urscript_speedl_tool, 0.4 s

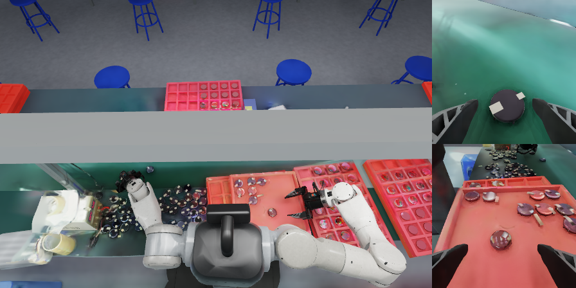R 318 1188 402, -82 58 -1, -1 0 100, 82. L -526 1313 615, -59 57 58, 70 -1 71, 63. Camera 1340, -1 85 53, 100 2 0

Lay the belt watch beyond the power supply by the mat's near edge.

speedl(in_tool([0.000, 0.000, 0.000, 0.00, 0.00, 0.00]), a=5) # right
rq_move(0) # right
speedl(in_tool([-0.015, 0.002, 0.026, -0.01, -0.02, 0.00]), a=5) # left
rq_move(177) # left
